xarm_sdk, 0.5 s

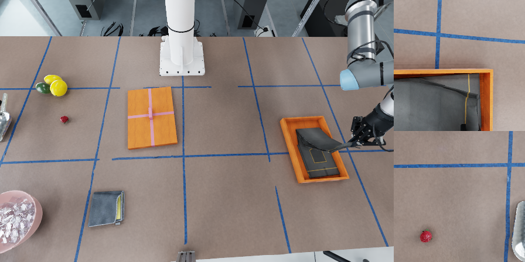R 438 -711 219, -5 12 -99, -2 -99 -12, 88. L 629 646 195, 25 1 -97, 97 2 25, 12. Camera 848 4 825, -42 6 -91, 5 100 4
right.set_servo_cartesian([437.8, -711.3, 218.5, -173.1, 2.9, -0.8])
right.set_gripper_position(850)
left.set_servo_cartesian([628.6, 645.6, 195.1, 165.5, 0.0, 91.2])
left.set_gripper_position(115)

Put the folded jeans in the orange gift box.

left.set_servo_cartesian([695.2, 645.6, 75.9, 178.6, 0.4, 91.4])
left.set_gripper_position(0)
